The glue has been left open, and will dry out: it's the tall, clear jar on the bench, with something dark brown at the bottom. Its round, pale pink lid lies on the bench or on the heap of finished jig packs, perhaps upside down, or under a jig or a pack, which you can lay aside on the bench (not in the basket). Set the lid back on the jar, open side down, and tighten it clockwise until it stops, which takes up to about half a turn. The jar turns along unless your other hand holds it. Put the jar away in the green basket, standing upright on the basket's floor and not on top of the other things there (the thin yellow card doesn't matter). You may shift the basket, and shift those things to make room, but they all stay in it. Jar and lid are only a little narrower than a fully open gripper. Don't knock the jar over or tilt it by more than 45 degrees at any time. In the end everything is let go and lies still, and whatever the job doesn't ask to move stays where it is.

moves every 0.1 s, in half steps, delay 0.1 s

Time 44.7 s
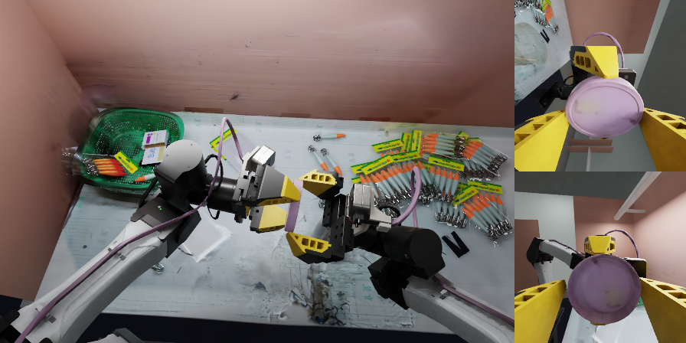C560 R513612299410463521523500597094 L515612299598500478500400501087

R554524492496512498500
R577534487498520496500
R587540484500522496500
R563534488500516496500
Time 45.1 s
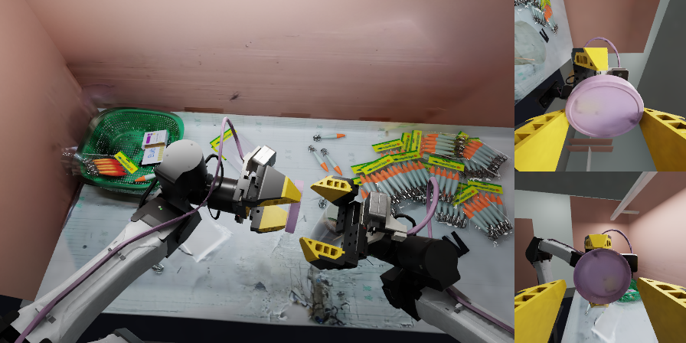C560 R519614297410464526528500596094 L515612299597500477500400501087

R561536490505518492500 L500506500494496504490
R567538489513522489500 L502510496489490509490
R569536489515522489500 L504512494485490511490
R569540483519522485500 L503516488479484515490
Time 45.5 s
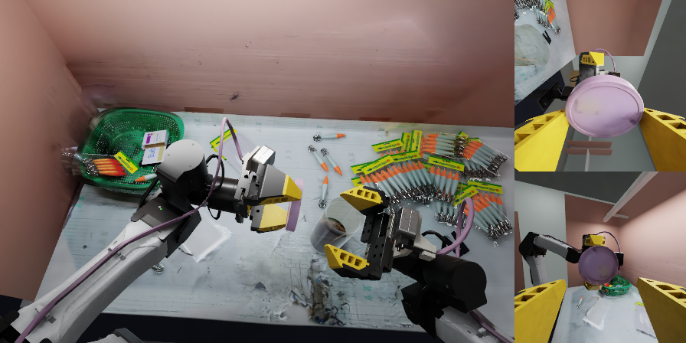C560 R532617295414464536540494591094 L515613300598501481502400504087

R569542479523524482500 L505518480477480520490
R553538480521518485500 L505516480479484517490
R550544475523520480500 L505526480476482524490
R552552474524522476500 L505538482472478530490
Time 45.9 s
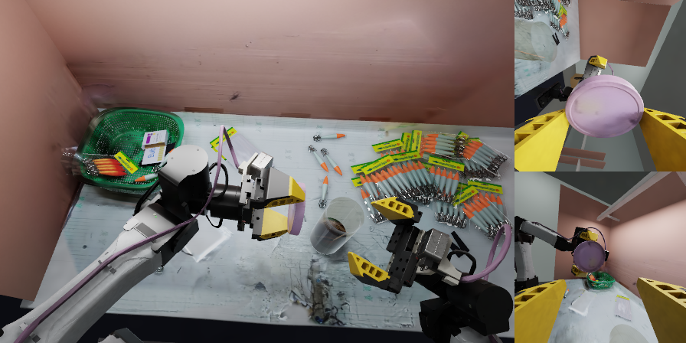C560 R543621292417465543551481584094 L516615299599507489508401513087

R561570480520524473500 L504540478472478534490
R556580492514522471500 L500534476476478534490
R544582499506516472500 L497530480482480531490
R535588514496510474500 L495532480484482531490
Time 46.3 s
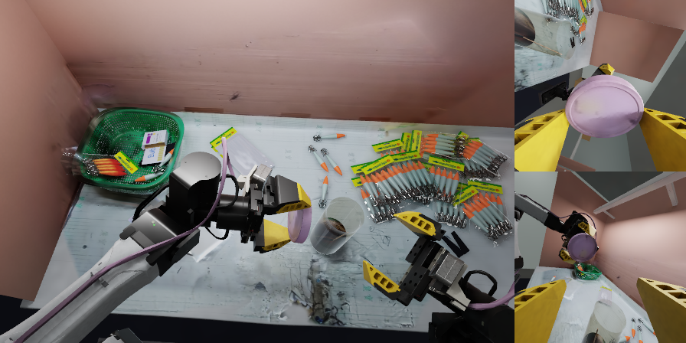C560 R553629290420470551560466573094 L518619297598521498521406526087

R528586526488504477500 L495534478484486533490
R527590536483500479500 L492534476486486533490
R518570525487498485500 L493526478490490525490
R516562525487496489500 L491532479490490527490
